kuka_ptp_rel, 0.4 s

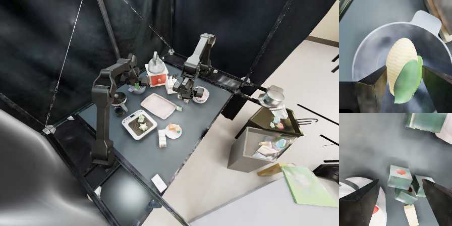R joints 9 118 95 -75 3 -9, -65 -117 63, 7 -12 -99, 93 37 3, 57. L joints 36 134 115 -49 0 0, 286 8 50, 20 -32 -93, -85 -52 -1, 40. Camera -358 434 676, 38 -48 -79, -78 -63 1

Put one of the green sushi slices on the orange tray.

R: PTP_REL {A1 -0.26, A2 0.05, A3 -4.75, A4 4.67, A5 -0.03, A6 1.20}
R: GRIP(56.5)
L: PTP_REL {A1 -0.07, A2 0.50, A3 -0.83, A4 1.35, A5 -0.03, A6 -0.06}
L: GRIP(29.8)
